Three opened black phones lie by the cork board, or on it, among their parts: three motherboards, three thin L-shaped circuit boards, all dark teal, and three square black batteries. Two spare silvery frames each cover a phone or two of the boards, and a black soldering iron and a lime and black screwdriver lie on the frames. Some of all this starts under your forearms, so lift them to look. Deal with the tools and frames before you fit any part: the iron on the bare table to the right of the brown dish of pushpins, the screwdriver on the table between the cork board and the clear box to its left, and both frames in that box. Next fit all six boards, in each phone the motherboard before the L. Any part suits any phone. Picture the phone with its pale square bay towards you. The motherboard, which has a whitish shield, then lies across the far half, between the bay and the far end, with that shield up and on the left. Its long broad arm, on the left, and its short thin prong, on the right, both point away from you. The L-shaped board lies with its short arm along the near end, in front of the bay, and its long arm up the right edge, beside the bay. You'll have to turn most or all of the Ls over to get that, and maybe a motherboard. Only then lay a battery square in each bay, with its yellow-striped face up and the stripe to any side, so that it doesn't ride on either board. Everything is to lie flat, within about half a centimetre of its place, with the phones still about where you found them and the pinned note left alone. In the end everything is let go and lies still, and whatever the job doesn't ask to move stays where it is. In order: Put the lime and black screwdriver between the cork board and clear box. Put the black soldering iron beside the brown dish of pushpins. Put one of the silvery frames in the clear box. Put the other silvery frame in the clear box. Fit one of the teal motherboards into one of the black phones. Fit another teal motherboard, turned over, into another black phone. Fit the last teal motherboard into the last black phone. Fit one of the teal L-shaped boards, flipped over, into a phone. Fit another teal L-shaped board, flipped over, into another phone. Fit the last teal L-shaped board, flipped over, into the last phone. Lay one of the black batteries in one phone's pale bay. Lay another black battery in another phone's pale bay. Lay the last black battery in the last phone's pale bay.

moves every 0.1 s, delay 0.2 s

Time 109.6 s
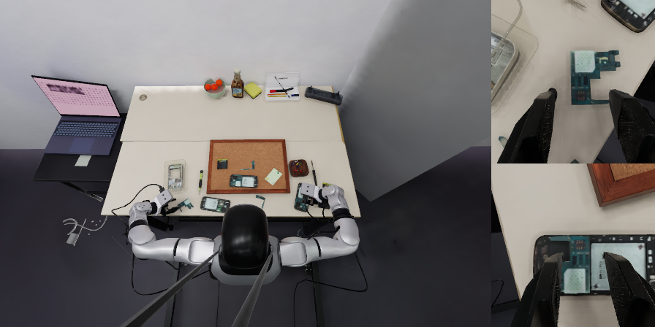C564 R559743323448584515526499597033e578689272 L418744317555576536557498418041e415686268

hold
L501505500
L502509501
L503517502500499501500
L502521502
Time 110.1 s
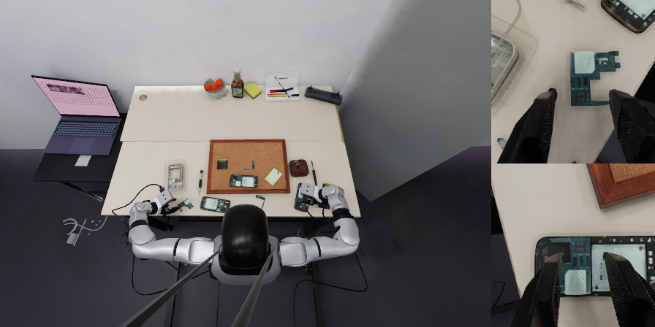C564 R559743323448584515526499597033e578689272 L419746317556575535556497417041e416687269

L501519501
L499514500
L498508499
L499506499
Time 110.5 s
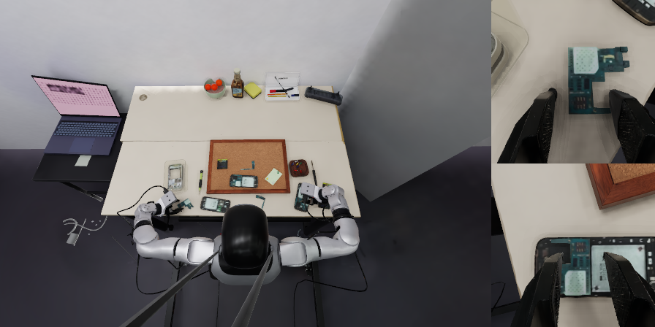C564 R559743323448584515526499597033e578689272 L420752318555575536557497418041e416691269

L500505498
L500505497
L500504497499500500494
L500504497499500500494
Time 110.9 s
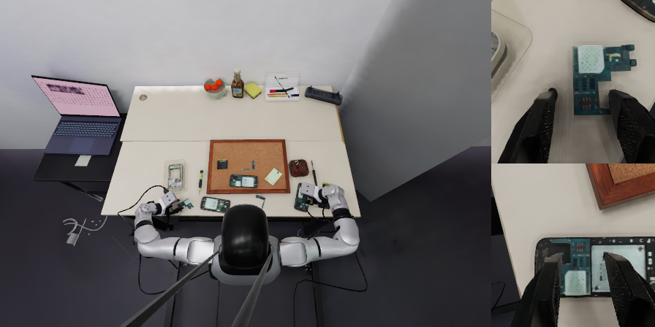C564 R559743323448584515526499597033e578689272 L419752319555575537557499418040e417692270

L500504496498500500488
L500504496498500500488
L501504496498499500488
L501504497498500500488
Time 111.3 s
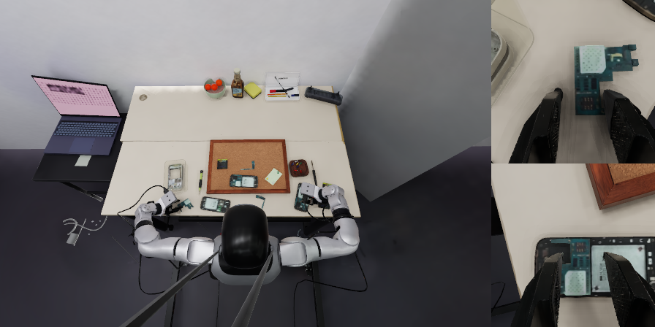C564 R559743323448584515526499597033e578689272 L419752319555575538557500418027e417692270

L501503497499500500488
L500504497499500500489
L500503497499500500494
L500504497498499500494
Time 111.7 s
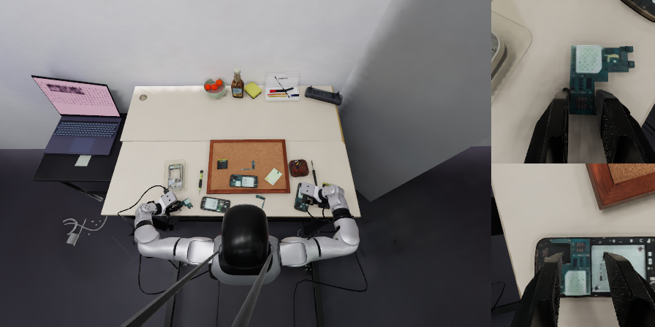C564 R559743323448584515526499597033e578689272 L420752319555575537556500417020e417692270

L500501497498499500494
L500498497498499500504
L500490497
L500482498
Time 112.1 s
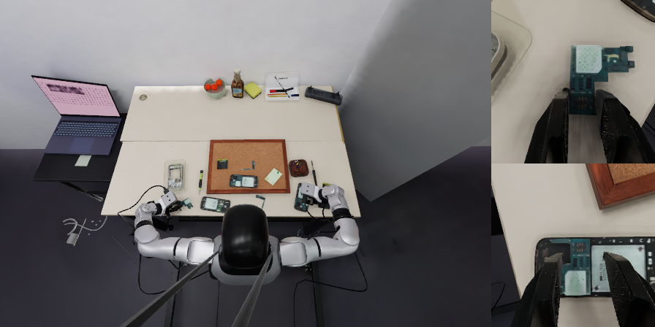C564 R559743323448584515526499597033e578689272 L420752319554575537557500418020e416691270

L501477500
L503474506504501499500
L502481507504501499500
L501487508504500499500
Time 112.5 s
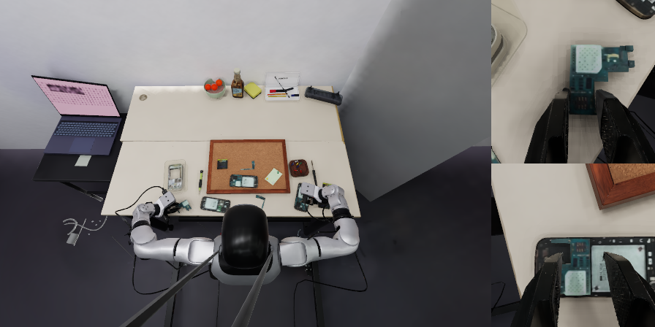C564 R559743323448584515526499597033e578689272 L419748316554578533557496418020e416687268

L501491507503500499500
L501492507504500499500
L500492507504500499500
L500491507504500500500
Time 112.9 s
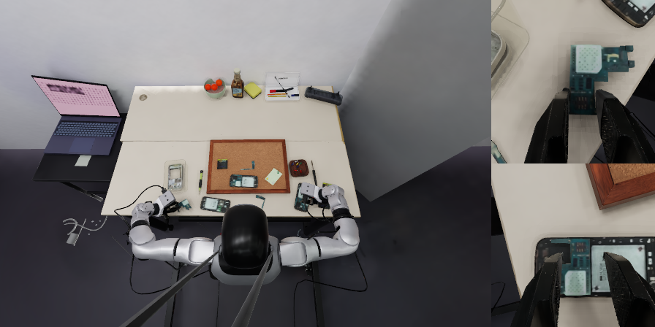C564 R559743323448584515526499597033e578689272 L419747316554577534557496418020e415685268

L500494505
L500496504
L501498502
hold
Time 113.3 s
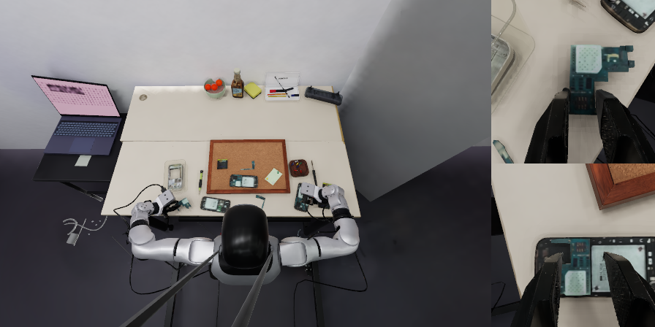C564 R559743323448584515526499597033e578689272 L419745317554576536557498418020e415685268

hold
hold
hold
R496499503500502500500 L504499500500498500506
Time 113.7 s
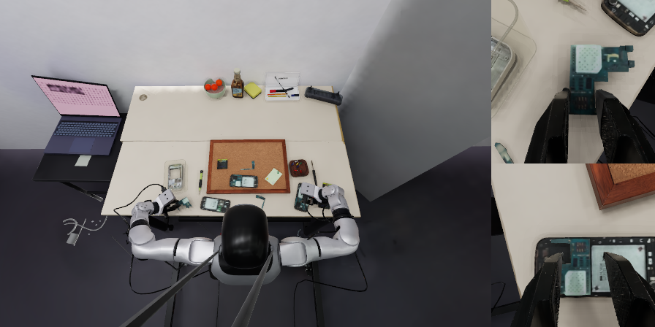C564 R559743323448584515526499597033e578689272 L419745318554576536557498418020e415684268

R492498506501505500500 L509499499500495500500
R483496513502511502500 L521497498500490499500
R476493520504516503500 L531497498500486499500
R470492524504519503500 L541496498500482498500
R466492525504520504500 L545497498499480497500
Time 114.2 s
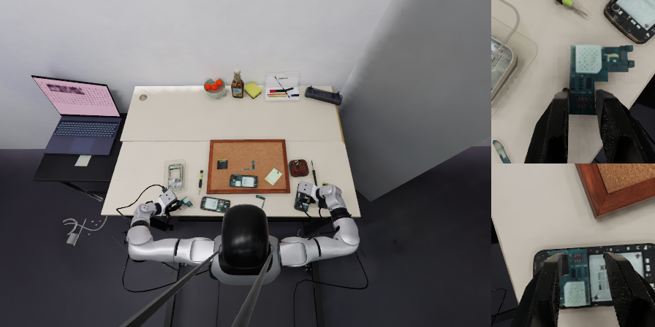C564 R554742326449583522536498593033e578689273 L423743318548577543566501425020e416677267

R476495517502514503500 L533499497499486497500
R478495516502515502500 L532501495498486498500
R475494521503517502500 L533502494498483499500
R478495516503513502500 L528502492498487499500
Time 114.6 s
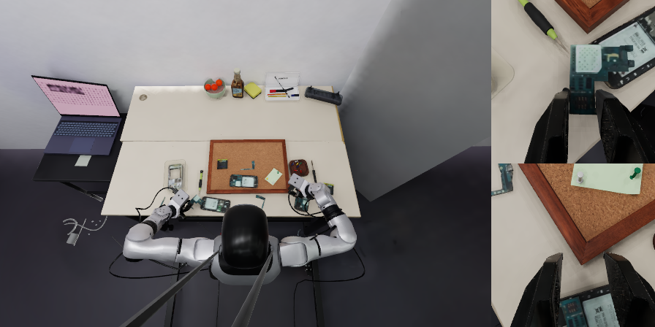C564 R546740334452581535555496584033e576691276 L435741318539575553579501439020e418668267

R479495516502514502500 L530504492498487498500
R476493520504517502500 L534505495499484499500
R478494516503512503500 L530505494498488498500
R480496516502514501500 L532505494498488499500
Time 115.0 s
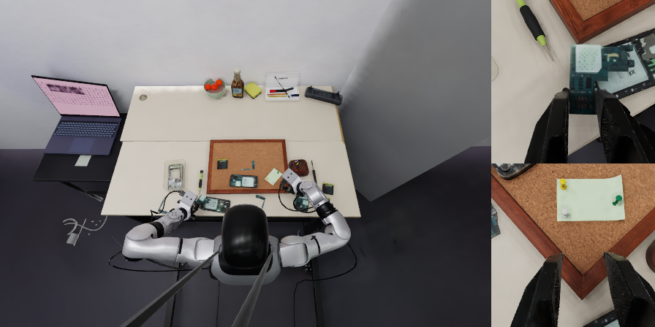C564 R536738341457577547570496572033e573696280 L445742317528576559590500456020e417669267

R478496521504517501500 L532506495499485500500
R478497516503512502500 L531505494499490498500
R483499517503514501500 L527505493498490500500
R479499522504517501500 L526505495499488502500
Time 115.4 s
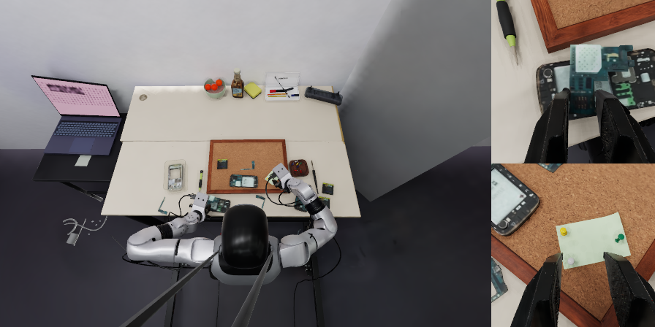C564 R528738346463575555581497559033e565705287 L456743316521576562596497472020e416682267

R465501525504520504500 L533505494499490499500
R470502527504522502500 L521505492498493501500
R472502526504521502500 L510503493499497501500
R476500524505519501500 L508501495
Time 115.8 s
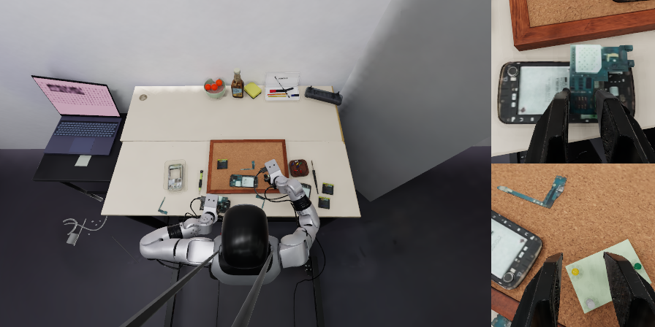C564 R518739354474572564592498539033e553712292 L463745316510576564599499486020e417696269

R482498520505515500500 L506499497
R483497517505512499500 L507498498
R484496515505509499500 L508498498
R483496513505507500500 L508498498
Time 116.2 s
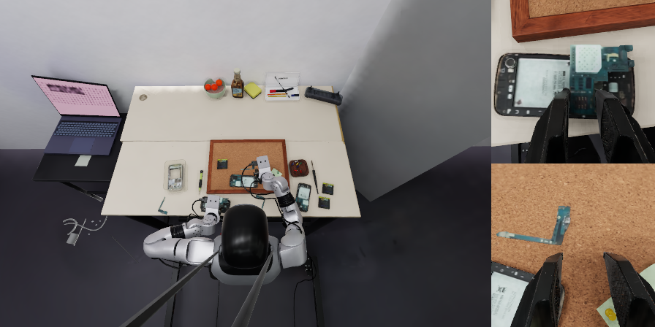C564 R512741361487570570598500518033e540715295 L463746315508577563599500488020e419699269

R485495511504505500500 L505498498
R485494509504504500500 L503498500
R487493507504502499500
R487493507504502499500
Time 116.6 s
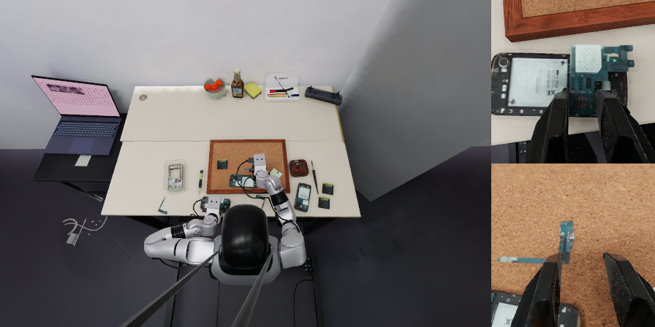C564 R509742364492569572599501510033e535715296 L465745314510576564599499486020e419700269

R487492507504502499500
R485493507504502499500
R487492506504501499500
R490492505504500499500
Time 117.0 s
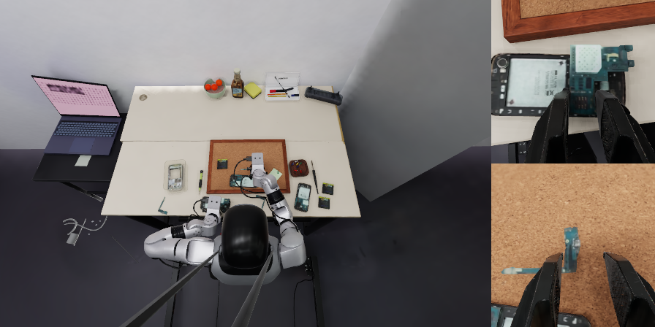C564 R507743365496569572600501505033e533714297 L465745314510576564599499486020e419700269

R491491504504498499500
R490490503504498499500
R490490502504497499500
R490490502504497499500
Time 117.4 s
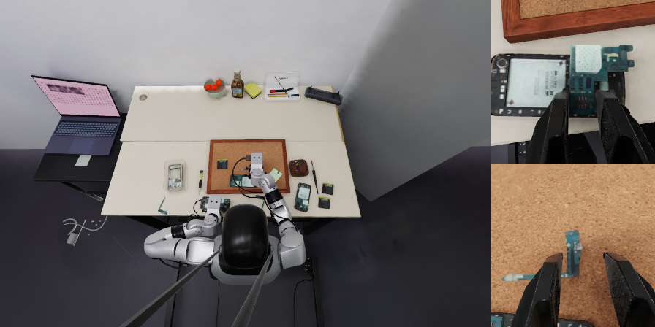C564 R507743366497569573600500503033e531714297 L465745314510576564599499486020e419700269

R492492502503498499500
R495495502
R498498501
hold
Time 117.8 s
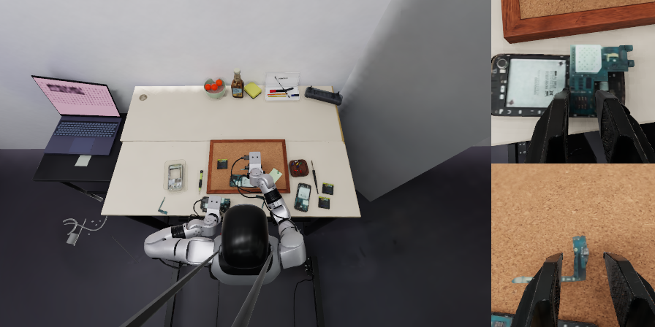C564 R505741367497566575600500505033e531714298 L465745314510576564599499486020e419700269

hold
hold
L499503499
L499506499
L499508499500499500500
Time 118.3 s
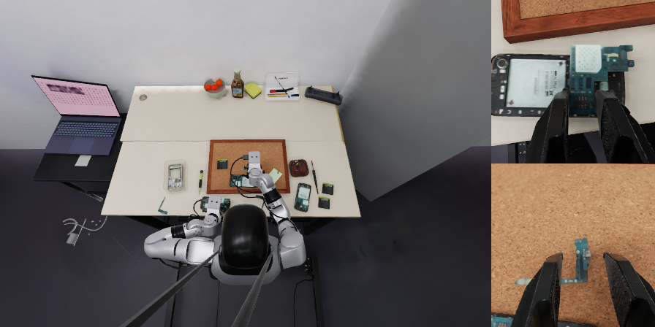C564 R505741367497566575600499505033e530713298 L465745314510576564599499486020e419700269

L498510499
L498510499
L497510499
L498509499
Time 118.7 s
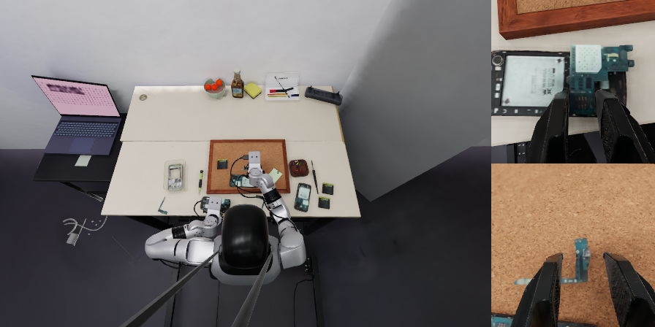C564 R505741367497566575600499505033e530713298 L465748314510576564599499486020e419702268

L498507499
L499506500
L498504499
L498503499
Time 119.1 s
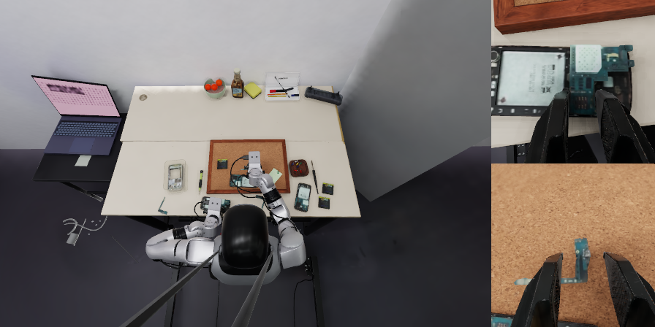C564 R505741367497566575600499505033e530713298 L465749314510576564599499486020e420702268

L498502499
L498502499
L498502499
L498502499
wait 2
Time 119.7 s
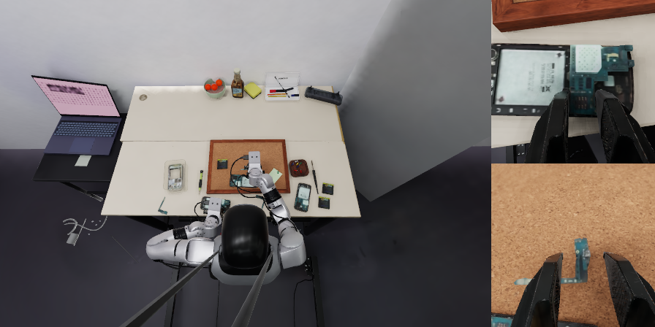C564 R505741367497566575600499505033e530713298 L465750314510576564599499487020e420703268

hold
hold
L500500500499499501514
L500500500500499501514
L500500500499500500509
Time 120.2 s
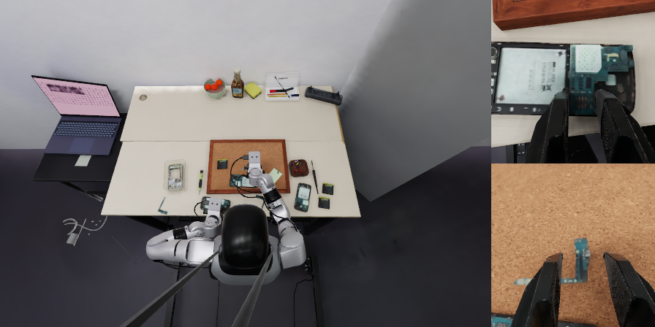C564 R505741367497566575600499505033e530713298 L465750314509576564599499487028e420703268

hold
hold
hold
L500494501
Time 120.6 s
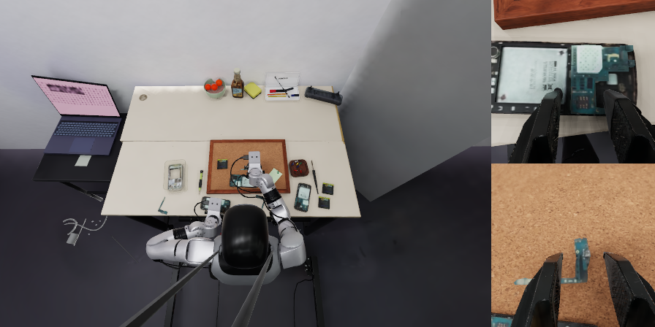C564 R505741367497566575600499505033e530713298 L465750313509577563599499487033e420702268

L501490501
L501482500
L501476499
L501482499
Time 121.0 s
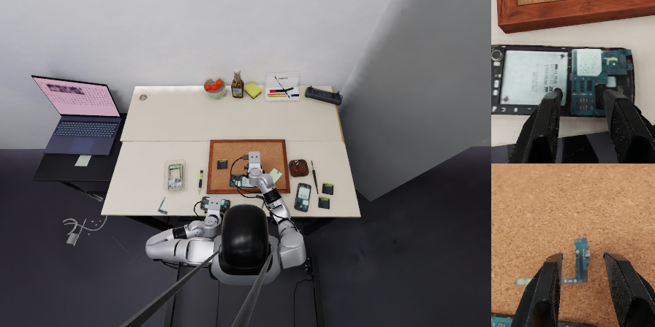C564 R505741367497566575600499505033e530713298 L464746314509577564599499487033e419701269

L502491499
L501498499
hold
hold
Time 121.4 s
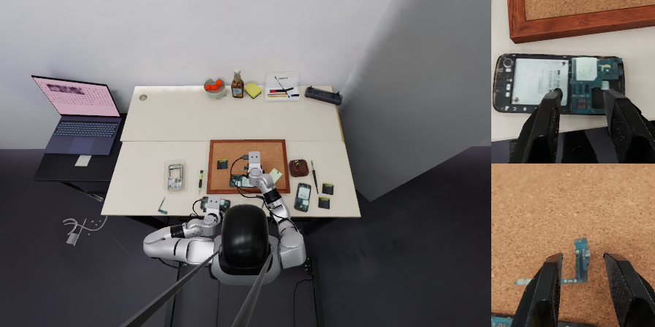C564 R505741367497566575600499505033e530713298 L465743314509577563599499487033e418699270

hold
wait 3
R500505501
R500509502500499501500
R500517503
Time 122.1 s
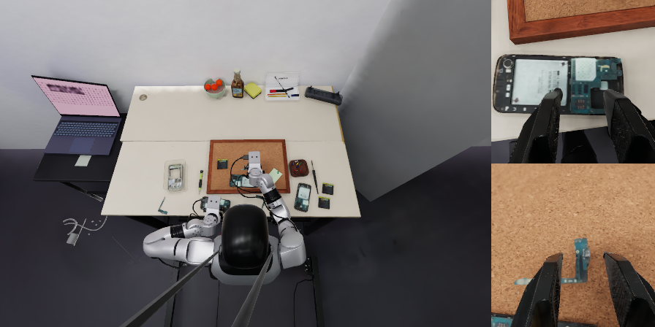C564 R505741367497566575600499505033e530714298 L465743314509577564599499487033e418699270

R500522504
R502520504
R502515503
R500509501
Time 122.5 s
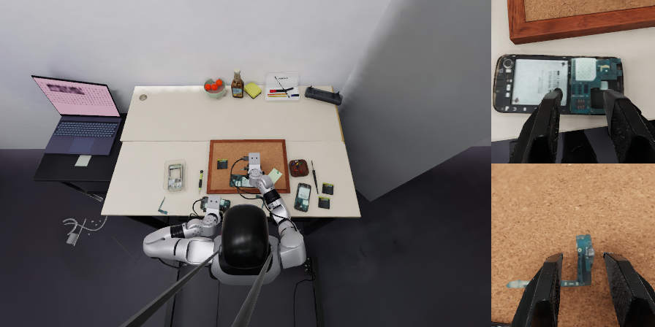C564 R505748368496567575600500505033e530714297 L465743314509577564599499487033e418699270

R500506500
R500505499
R500505498
R500504498499499499494
